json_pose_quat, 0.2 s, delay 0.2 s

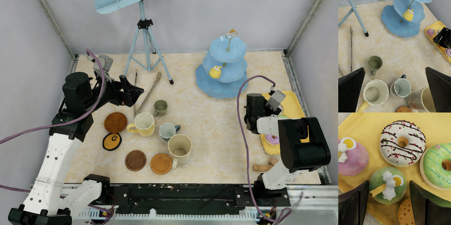R 352 -378 28, 57 -64 -51, -74 -68 2, 56. L 290 165 325, 75 -62 -25, -52 -77 37, 89. Camera -160 12 950, 49 4 -87, 1 -100 -4
{"right": {"position": [0.352, -0.378, 0.028], "rotation": [0.204, 0.798, -0.346, 0.449], "gripper": 0.056}, "left": {"position": [0.290, 0.165, 0.325], "rotation": [0.315, 0.781, -0.119, 0.526], "gripper": 0.089}}

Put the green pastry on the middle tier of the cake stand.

{"right": {"gripper": 0.044}}
